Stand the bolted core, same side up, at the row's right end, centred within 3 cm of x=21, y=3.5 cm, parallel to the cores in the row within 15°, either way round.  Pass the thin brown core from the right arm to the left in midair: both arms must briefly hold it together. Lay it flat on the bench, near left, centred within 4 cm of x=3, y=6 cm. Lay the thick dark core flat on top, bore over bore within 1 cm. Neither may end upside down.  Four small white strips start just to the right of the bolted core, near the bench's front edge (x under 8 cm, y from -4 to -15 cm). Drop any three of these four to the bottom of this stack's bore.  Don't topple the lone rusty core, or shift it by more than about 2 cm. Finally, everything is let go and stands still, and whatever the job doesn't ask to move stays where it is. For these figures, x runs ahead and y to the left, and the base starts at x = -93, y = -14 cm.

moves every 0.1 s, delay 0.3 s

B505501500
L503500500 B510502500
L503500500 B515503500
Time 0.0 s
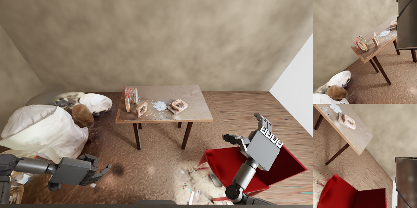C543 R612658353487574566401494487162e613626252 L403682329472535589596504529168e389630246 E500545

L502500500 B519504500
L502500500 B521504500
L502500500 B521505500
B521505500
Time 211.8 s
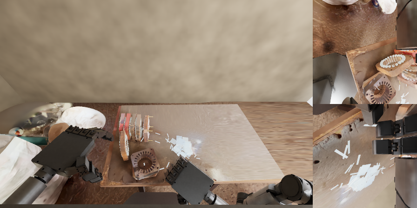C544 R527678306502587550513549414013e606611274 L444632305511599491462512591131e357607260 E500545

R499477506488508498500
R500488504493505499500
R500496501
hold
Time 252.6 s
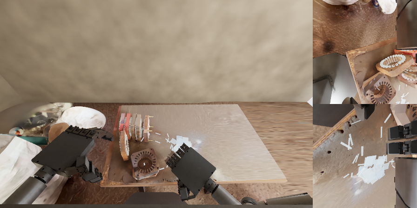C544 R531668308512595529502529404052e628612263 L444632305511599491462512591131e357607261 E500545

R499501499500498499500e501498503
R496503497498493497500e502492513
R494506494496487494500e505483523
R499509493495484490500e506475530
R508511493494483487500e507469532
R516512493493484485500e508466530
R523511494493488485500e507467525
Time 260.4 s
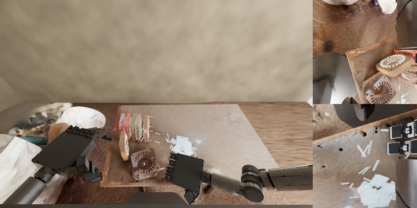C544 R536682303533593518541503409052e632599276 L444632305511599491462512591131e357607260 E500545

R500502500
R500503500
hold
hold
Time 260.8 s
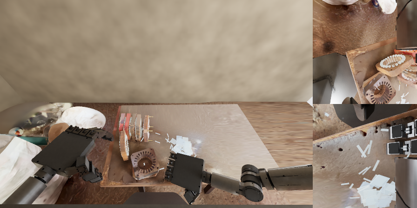C544 R536682303533593518541503409052e632599276 L444632305511599491462512591131e357607260 E500545

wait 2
R500500499500508500500
R499500499500516500500
R497502494498518501500
R496502494498518501500
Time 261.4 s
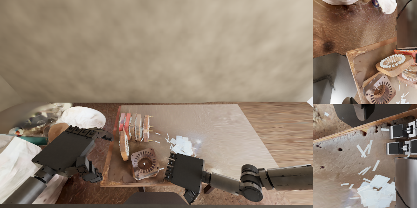C544 R536683304534592518539504408052e631601275 L444632305511599491461512591131e357607260 E500545

R496501495499517501500
R495501495499517501500
R495501496499517500500
R494501497499517501500
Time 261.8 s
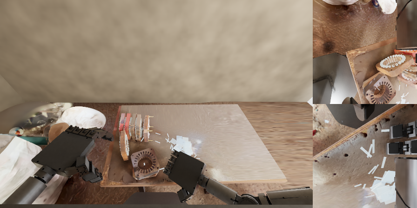C544 R535683304537592509515504401052e628611264 L444632305511599491462512591131e357607260 E500545

R494501497499517501500
R494500498500517500500
R495500498500510501500
R495500498499508501500
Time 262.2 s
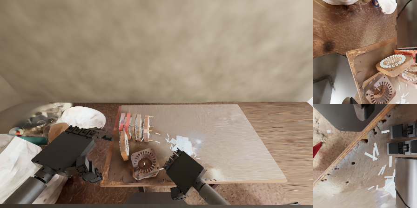C544 R534683303538593499489504401052e619618257 L444632305511599491462512591131e357607260 E500545

R497501500500511500500
R496500500500511500500
R496500500500509500500
R496500500500509501500
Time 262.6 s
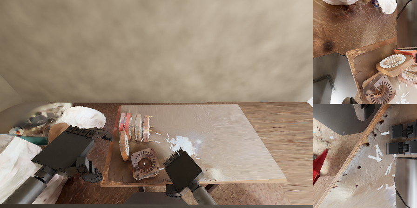C544 R532683303537593493471504404052e610621253 L444632305511599491462512591131e357607260 E500545

R496500500500509501500
R496500500500508500500
R497500501500506500500
R498499502500504500500
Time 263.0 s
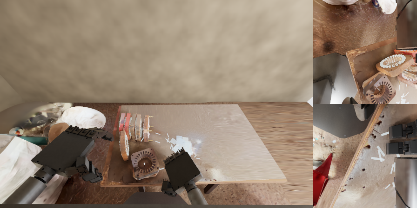C544 R531683303535593488458504409052e602622250 L444632305511599491462512591131e357607260 E500545

R499499503
R499500503500503501500
R499500503500504501500
R499500502500503500500
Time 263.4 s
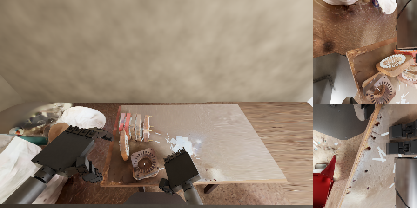C544 R530683304534593485451504413052e596622249 L444632305511599491462512591131e357607260 E500545

R499500502500502500500
R499500502
hold
hold
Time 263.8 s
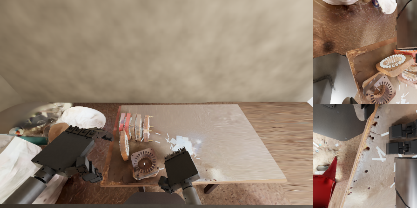C544 R530683305533593483447503415052e594622248 L444632305511599491462512591131e357607260 E500545

R500499500
R500500500
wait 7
R500496500
R500493501
R502489501500493500500
R505486501500486500500
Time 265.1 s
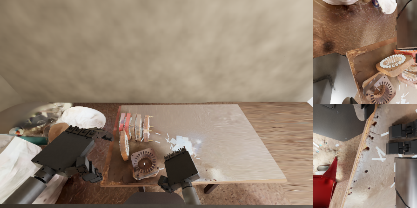C544 R530683305533593483447503416052e594622249 L444632305511599491462512591131e357607260 E500545

R507491502500484500500
R508497503500484500500
R508500504500483499500
R508500504501483499500
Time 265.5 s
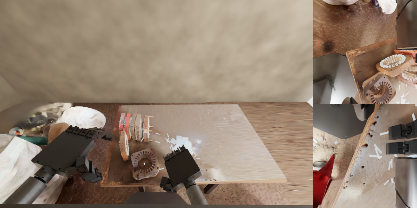C544 R531679305535593487458503409052e602622251 L444632305511599491462512591131e357607260 E500545

R508499505501483500500
R508500505500483500500
R508500506500483499500
R507501506500483499500
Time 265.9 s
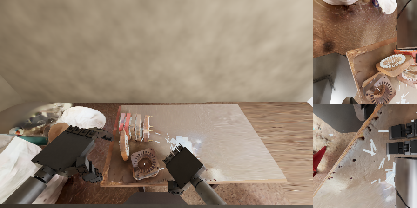C544 R533678306537593496483503402052e616619256 L444632305511599491462512591131e357607260 E500545

R507501506501484500500
R508501507501484499500
R506501505501490499500
R504500506501491499500
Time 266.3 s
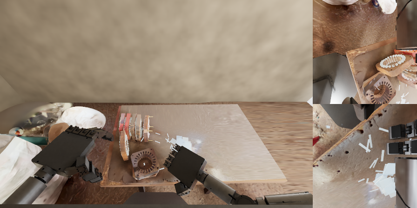C544 R535678307536593505509502400052e628612262 L444632305511599491462512591131e357607260 E500545

R503501504500488500500
R504501507501490499500
R503502507502496499500
R500502503
